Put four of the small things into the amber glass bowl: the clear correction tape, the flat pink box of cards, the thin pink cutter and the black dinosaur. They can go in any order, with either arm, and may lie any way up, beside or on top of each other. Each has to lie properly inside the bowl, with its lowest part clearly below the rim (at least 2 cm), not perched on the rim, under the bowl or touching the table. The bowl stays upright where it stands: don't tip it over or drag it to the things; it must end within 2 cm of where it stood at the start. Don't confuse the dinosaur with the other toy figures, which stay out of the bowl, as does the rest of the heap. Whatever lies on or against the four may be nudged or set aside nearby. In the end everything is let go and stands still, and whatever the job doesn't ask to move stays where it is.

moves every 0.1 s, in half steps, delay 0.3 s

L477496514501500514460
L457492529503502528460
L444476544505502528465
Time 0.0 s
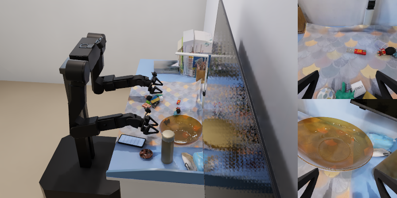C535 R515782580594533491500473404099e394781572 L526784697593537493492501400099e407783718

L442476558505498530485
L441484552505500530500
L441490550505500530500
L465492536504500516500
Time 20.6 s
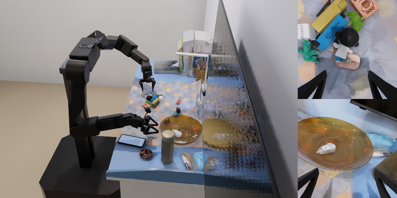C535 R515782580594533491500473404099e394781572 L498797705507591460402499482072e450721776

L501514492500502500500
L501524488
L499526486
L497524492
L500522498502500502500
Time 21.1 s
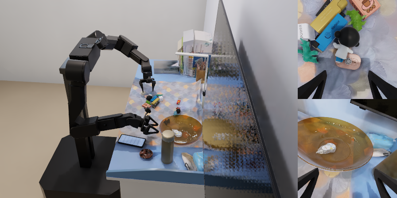C535 R515782580594533491500473404099e394781572 L499798704507591460401500483072e450722776

L498520496
L496520496
L496514498
L494516499
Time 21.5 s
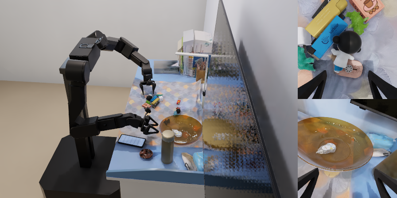C535 R515782580594533491500473404099e394781572 L499802702507591460401500483072e451725774

L496518498
L496520496
L494516499
L496510502
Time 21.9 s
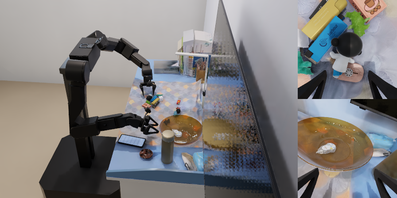C535 R515782580594533491500473404099e394781572 L499803701507591460401500484072e452726773

L496506504
L496506504
L496506504
L496506504
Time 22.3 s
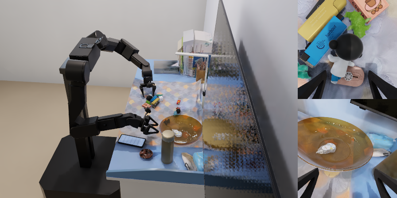C535 R515782580594533491500473404099e394781572 L499805700506591460401500484072e453727772

L498504502
hold
hold
L498502502500500500460
L498502502500500500460
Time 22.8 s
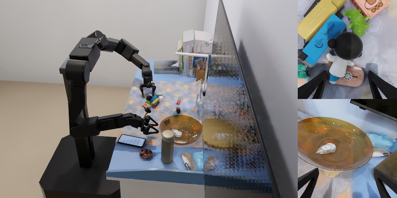C535 R515782580594533491500473404099e394781572 L499805700506591460401499484072e453727772

L498502502500502500460
L498502502500502500460
L498500502502500500460
L498500504502500500460
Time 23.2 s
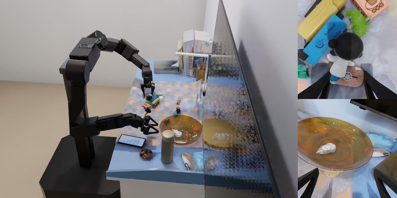C535 R515782580594533491500473404099e394781572 L499805700506591460401500484054e453727772

L495498513
L492496521
L491490529
L491482531
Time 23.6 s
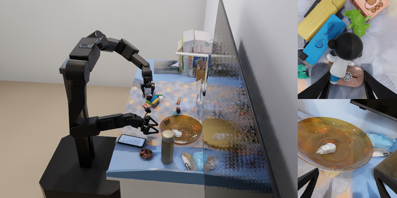C535 R515782580594533491500473404099e394781572 L499805700506591460401500484054e452727773

L494462519
L497442506
L504426500
L514416501497500494490
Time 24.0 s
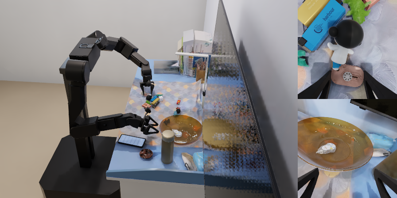C535 R515782580594533491500473404099e394781572 L497805706505592461401499483054e451724775

L522434496497500490490
L518462496497502490490
L510480495497502494490
L510482497
